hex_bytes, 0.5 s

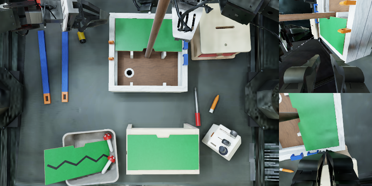R 126 534 204, 2 100 1, 18 -1 98, 0. L -79 539 216, 91 38 18, -39 92 3, 21. Camera 701, 3 100 3, 100 -3 0

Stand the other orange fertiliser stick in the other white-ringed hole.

8068048048067FE812FFF7FD7F87F87FB8037FEA80
